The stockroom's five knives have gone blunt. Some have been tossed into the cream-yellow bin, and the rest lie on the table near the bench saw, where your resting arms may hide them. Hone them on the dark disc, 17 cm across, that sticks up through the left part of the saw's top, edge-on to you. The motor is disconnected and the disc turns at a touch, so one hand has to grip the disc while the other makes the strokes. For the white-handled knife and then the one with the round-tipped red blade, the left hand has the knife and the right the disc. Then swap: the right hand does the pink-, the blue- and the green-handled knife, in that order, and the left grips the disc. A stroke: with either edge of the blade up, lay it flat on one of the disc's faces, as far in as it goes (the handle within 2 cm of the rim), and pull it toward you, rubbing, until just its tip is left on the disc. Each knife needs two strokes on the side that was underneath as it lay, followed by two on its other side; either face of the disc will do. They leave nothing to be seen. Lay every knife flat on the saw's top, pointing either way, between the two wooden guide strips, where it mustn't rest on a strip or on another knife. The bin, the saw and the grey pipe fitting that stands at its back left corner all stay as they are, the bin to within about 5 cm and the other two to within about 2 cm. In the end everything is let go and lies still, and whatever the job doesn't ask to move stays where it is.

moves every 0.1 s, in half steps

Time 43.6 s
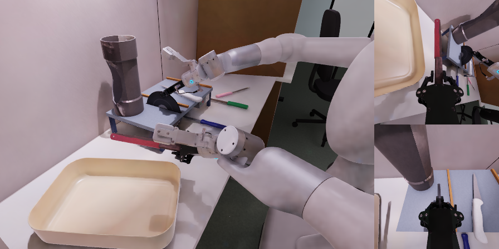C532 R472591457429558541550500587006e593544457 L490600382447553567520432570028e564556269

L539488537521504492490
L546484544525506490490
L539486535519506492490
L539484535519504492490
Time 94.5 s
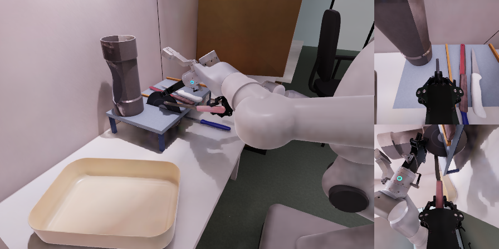C532 R519591427407514466518598490024e654612443 L472591456429558541550500587006e541554353

R437502536
R443502535
R443502535e453482532
R437504538e449478535
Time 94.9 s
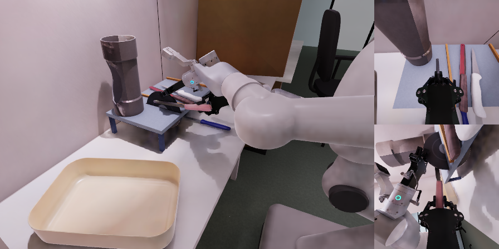C532 R507593433407513466517598490024e645610447 L472591456429558541550500587006e541554353

R443506535
R470498521500502502490
R493496509500504502490
R501498506502506500490
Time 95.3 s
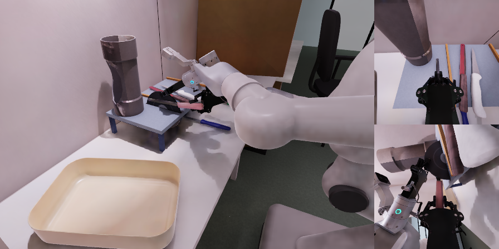C532 R502593437406513468517598490024e640608450 L472591456429558541550500587006e541554353

R502498504
R519494492500508500490
R535494483502510500490e540512493
R553494467500508500490e553514491
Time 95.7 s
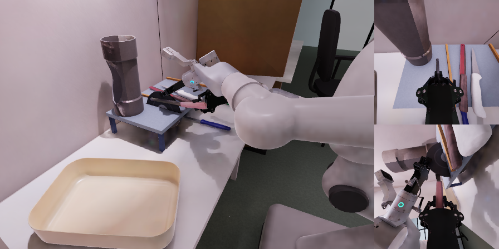C532 R506592436404513473516598490024e645610448 L472591456429558541550500587006e541554353

R563494462502506498490
R542498474
R542496474500502500490
R554492471500504500490
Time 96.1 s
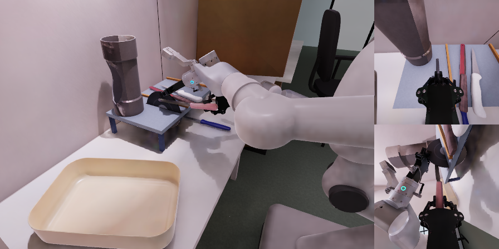C532 R516590430404514477516598490024e653612446 L472591456429558541550500587006e541554353

R542496474
R542496474502504500490
R554494471502506500490
R542496472
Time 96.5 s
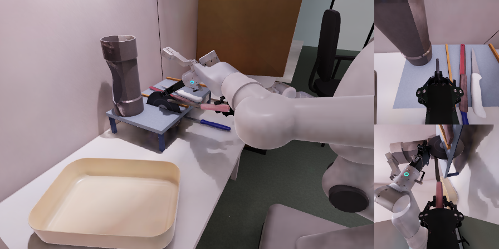C532 R525589425403514479516598490024e662613442 L472591456429558541550500587006e541554353

R534500481500502498490
R535496483502504498490
R527496484
R521496484
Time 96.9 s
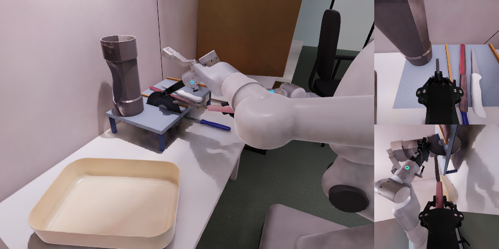C532 R531588422403515481517598490024e667613440 L472591456429558541550500587006e541554353

R523496484
R523498482
R519500484
R515498487498498500490
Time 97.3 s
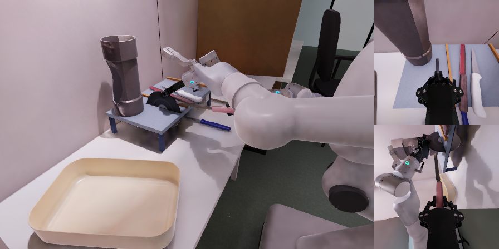C532 R534588419403515481517598490024e670612439 L472591456429558541550500587006e541554353

R513498489
R513496491
R513496489
R511498491
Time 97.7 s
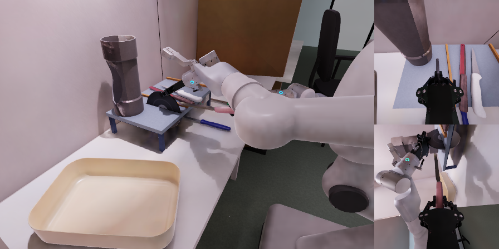C532 R537587417403515480517598490024e672612439 L472591456429558541550500587006e541554353

R508500495
hold
hold
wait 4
R502500504506500503490
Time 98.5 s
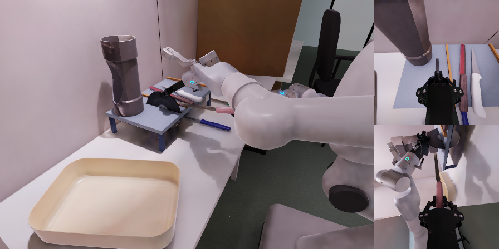C532 R537587417403514480516598490024e674612439 L472591456429558541550500587006e541554353

R507500507510502505490
R510510521518504504490
R511518535526506502490
R498528550532508493490
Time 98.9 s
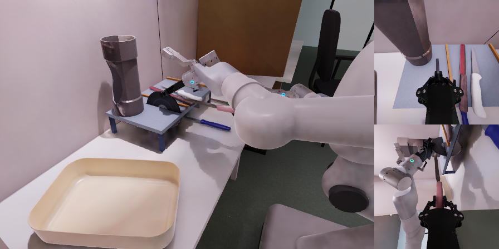C532 R539590422402515486515599505024e676611443 L472591456429558541550500587006e541554353

R487528559533510487490
R474518567533510483490
R466510567533510483490
R460498568535508485490
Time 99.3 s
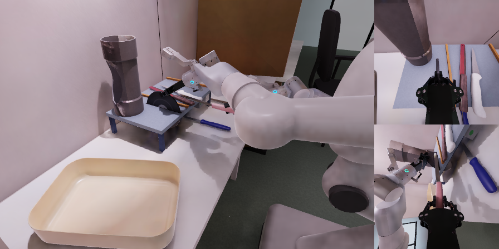C532 R534594435404529498528592526024e668610450 L472591456429558541550500587006e541554353

R458494566535506485490
R472490543521504492490
R474490542519504492490
R469498555527504486490
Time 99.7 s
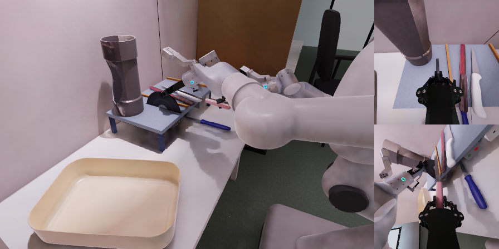C532 R528594444408537506537584541024e658608456 L472591456429558541550500587006e541554353

R474492544521504490490
R474490544521504490490
R471498555527504482490
R478492544519504488490
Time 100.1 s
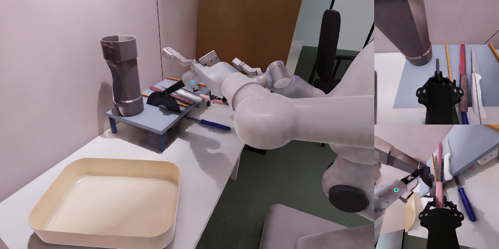C532 R523594454412544515545572552024e648605461 L472591456429558541550500587006e541554353

R478490544519504488490
R473502559526504480490
R466496571530506477490
R466496571530506475490
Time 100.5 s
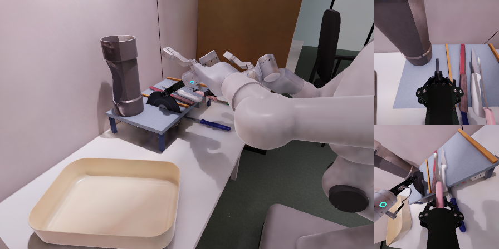C532 R519595465420553527556554562024e639599466 L472591456429558541550500587006e541554353

R466496565530504475490
R465494563528502475490
R465496563528502473490
R465498561528502473490
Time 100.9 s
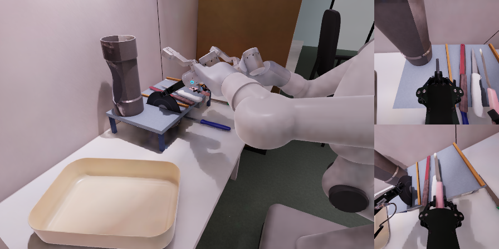C532 R512596478431561539565529570024e627591470 L472591456429558541550500587006e541554353

R465498555526500474490
R468500549522498476490
R477496536515500485490
R482504526511500489490
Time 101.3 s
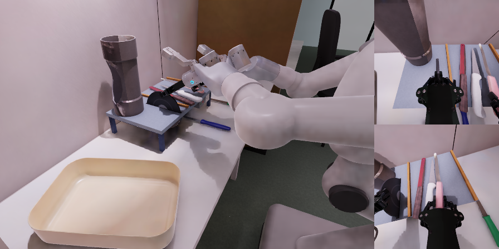C532 R507597486440565547568509573024e619584471 L472591456429558541550500587006e541554353

R484510519509500489490
R487512515507500491490
R489506513505500494490
R491506511503500494490
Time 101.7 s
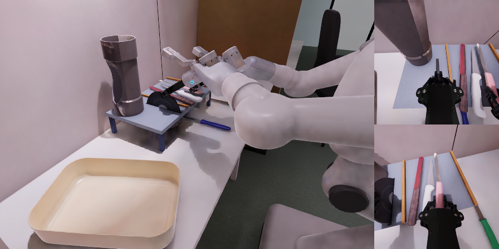C532 R505599489444566550568502574024e616581470 L472591456429558541550500587006e541554353

R493506509e491502489
R492510505e495506490
R494518503500500498490
R496514504
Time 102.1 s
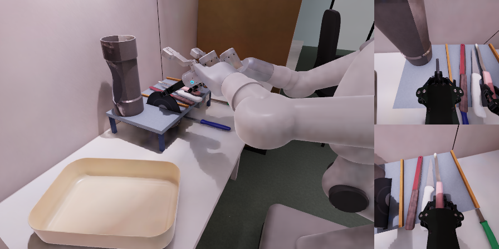C532 R504601491444566550568500574024e615581469 L472591456429558541550500587006e541554353

R498506502
hold
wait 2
R500498500500500500514
R500498500500500500508
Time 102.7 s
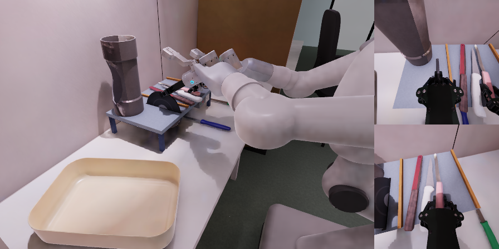C532 R503602491445566551568500574028e615581469 L472591456429558541550500587006e541554353

R500500500500500500506
hold
hold
hold
R504490498
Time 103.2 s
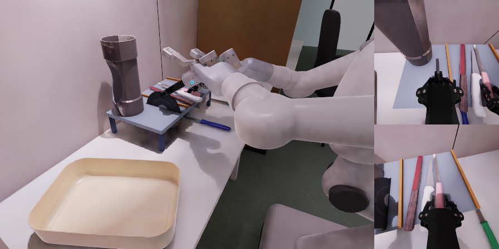C532 R504601491445566551568500574031e615581469 L472591456429558541550500587006e541554353

R508478495
R520466474500496504500
R532460457501492506500
R543480446498490504500
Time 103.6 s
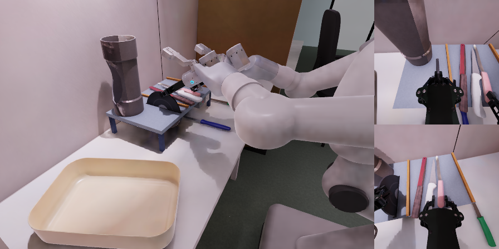C532 R508595484440564548564502577031e618585467 L472591456429558541550500587006e541554353

R545498444498490504500e514610356
R547508444500494500500e507612331
R550546423486492499508e525584369
R549554438490492499508
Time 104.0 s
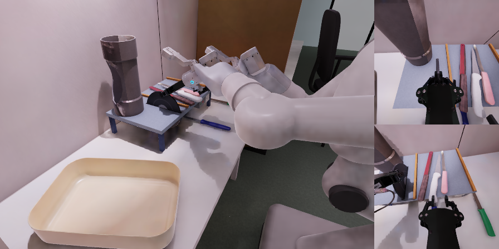C532 R516596473436563544559503580035e622600447 L472591456429558541550500587006e541554353

R544544450498492498505
R538550455499490494500
R537558463499492492500
R535560463499492492500
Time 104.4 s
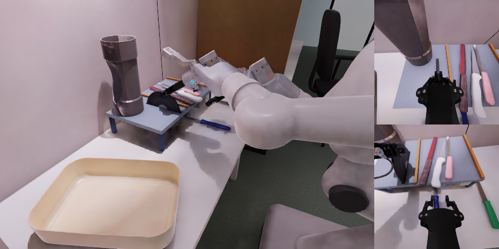C532 R524606465436565540555502584038e631606445 L472591456429558541550500587006e541554353

R522540476500494496500e534508521
R520536480500496496500e531504527
R521534486502496496500
R520536478500494496500
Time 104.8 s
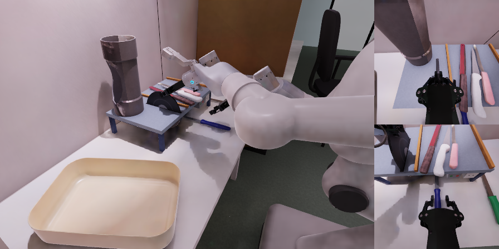C532 R528613460436567538552501585038e637607448 L472591456429558541550500587006e541554353

R517530482500496496500
R515524487
R511518491500498498500
R509516491
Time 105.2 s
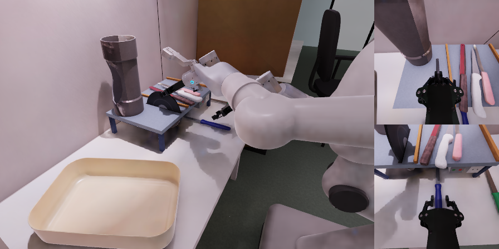C532 R530617458437568537551501586038e640609448 L472591456429558541550500587006e541554353

R507514491500498498500
R507514491
R507514491500498498500
R507514491
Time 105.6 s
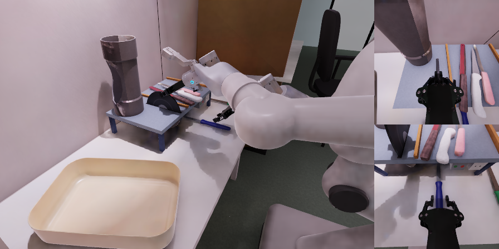C532 R531619457437569536550500587038e641609448 L472591456429558541550500587006e541554353

R505510494500498498500
R504506498
hold
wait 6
R498510500
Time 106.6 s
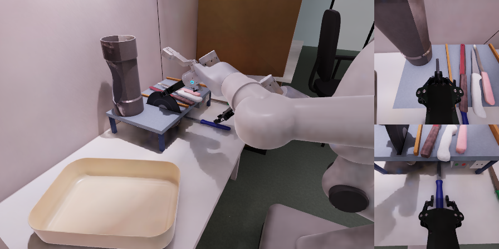C532 R531620456437569535549500587038e642609448 L472591456429558541550500587006e541554353

R496522502
R497534506
R495538506
R495534506
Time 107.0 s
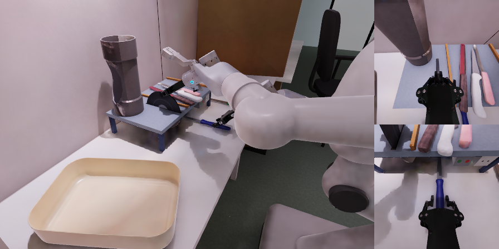C532 R530626457437569535549500587038e644609450 L472591456429558541550500587006e541554353

R496528504
R498516504
R498512502e503504490
R498506502500500500461e501504488
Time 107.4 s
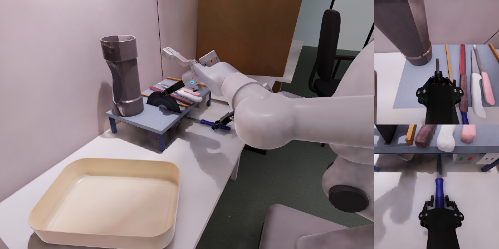C532 R530629457437569535549500587033e644609450 L472591456429558541550500587006e541554353

R500506500498500500461
R500502500500500500472
R502502500500502498472
R502502500500502498472
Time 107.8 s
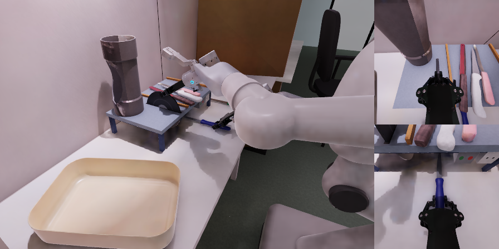C532 R530629457437569535549500587028e644609449 L472591456429558541550500587006e541554353

R500496498498500502490
R502488498496500502490
R505478492487500509490
R505470484479500516490
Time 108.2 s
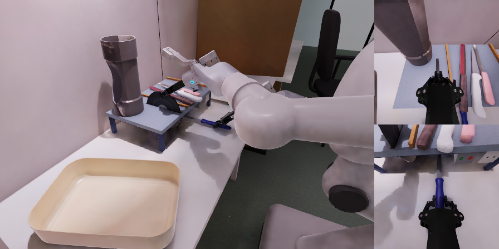C532 R530627455434569530548508587028e646610448 L472591456429558541550500587006e541554353

R508476479475502518490
R512482477472502519490
R514486473468500519490
R516486475467500517490
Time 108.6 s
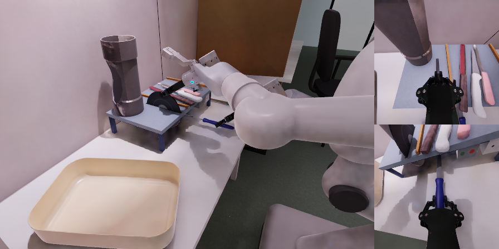C532 R532623449425564515545533583028e654611447 L472591456429558541550500587006e541554353

R518488474467500515490
R518486474467500515490
R520486474467500515490e542506470
R520486472465500513490e541506468
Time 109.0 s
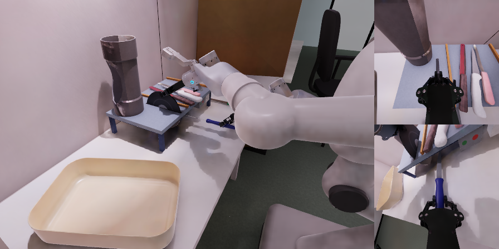C532 R535620443418557500539557572028e662612443 L472591456429558541550500587006e541554353

R521486470463500511490
R522484472465498511490
R524482472465498511490
R526480472465498511490
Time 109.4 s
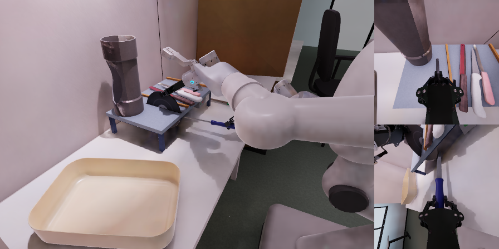C532 R540616437414548484532576556028e670613438 L472591456429558541550500587006e541554353

R526478472465496509490
R526478474465494509490
R526474476465494509490
R528472475467494509490
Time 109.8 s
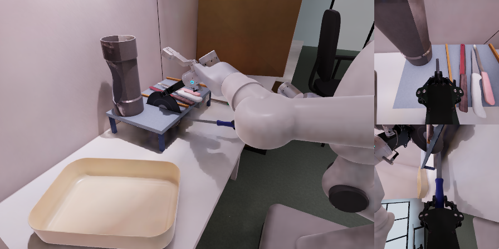C532 R545611431412536469524590535028e676612434 L472591456429558541550500587006e541554353

R526466478467496511490
R524464480465496513490
R517456486467498515490
R509452493469502517490e519494488
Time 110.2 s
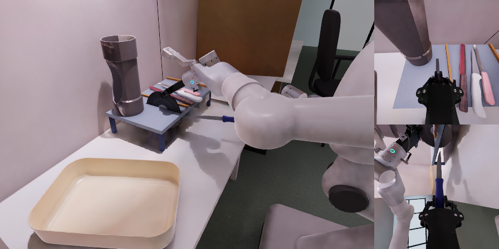C532 R549603427410518460514598513028e680611430 L472591456429558541550500587006e541554353

R486442503473510516490e501500490
R469440509477514514490
R456446502483514508490
R456462498490512501490
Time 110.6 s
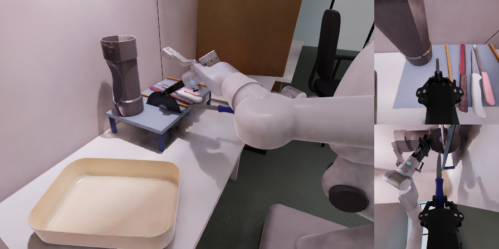C532 R543594429406507467508600498028e678612427 L472591456429558541550500587006e541554353

R461470495494510499490e472506519
R470474497496508500490e481504530
R477482494500504500490
R484486497
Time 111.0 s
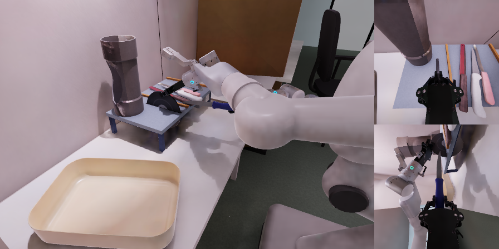C532 R537590428404507472509599495028e673613430 L472591456429558541550500587006e541554353

R486488497498502498490e488502519
R486492497e490500525
R485494493500502496490
R486494495
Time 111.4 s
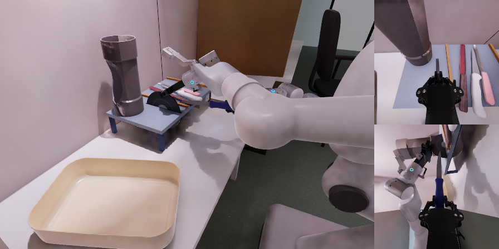C532 R535589428404509474511599493028e671613433 L472591456429558541550500587006e541554353

R483490493500504498490
R488492497e490500521
R494494495e496498522
hold
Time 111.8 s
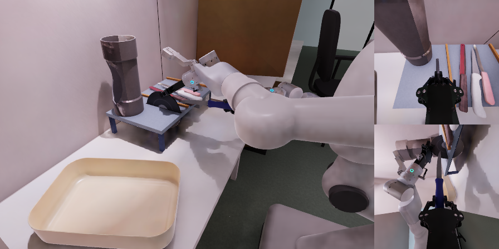C532 R533588428403510476512599493028e670613434 L472591456429558541550500587006e541554353

R498496498
hold
hold
hold
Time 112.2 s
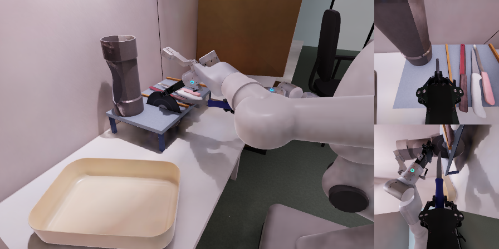C532 R533588428403510476512599493028e668613435 L472591456429558541550500587006e541554353

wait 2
R473504512
R446508525
R444506527
R442502529e449496535
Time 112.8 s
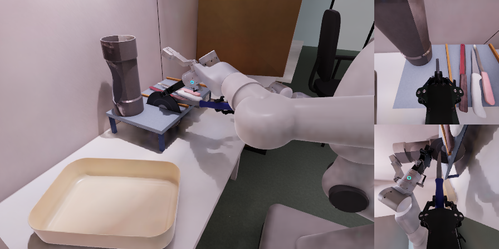C532 R524590431404510475512599493028e661613437 L472591456429558541550500587006e541554353

R436504530e445492541
R444504527
R444504527
R438506529
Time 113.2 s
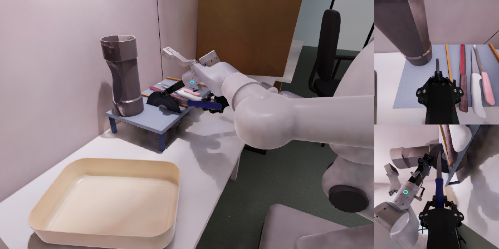C532 R512592437404510476512599493028e651612443 L472591456429558541550500587006e541554353

R442504525
R469498511500498502490e472488527
R488496499500496500490e490492525
R496500498
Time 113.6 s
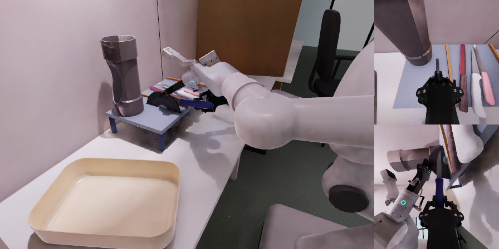C532 R506592439404510474512599493028e646610447 L472591456429558541550500587006e541554353

R498498496500496500490
R513498489500494500490
R529496483500494502490
R546492474500494502490
